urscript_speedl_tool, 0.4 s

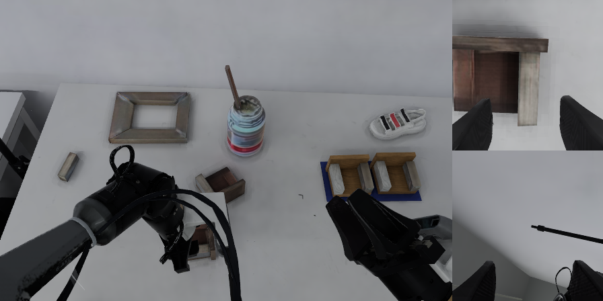R 140 416 204, -65 -36 67, -21 93 30, 46. L -70 678 267, 18 98 6, 18 3 -98, 41. Camera 762, 0 83 56, 100 0 0

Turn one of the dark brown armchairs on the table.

speedl(in_tool([-0.050, -0.052, -0.036, 0.17, -0.17, 0.36]), a=5) # right
rq_move(124) # right
speedl(in_tool([0.000, 0.000, 0.000, 0.00, 0.01, 0.00]), a=5) # left
rq_move(138) # left
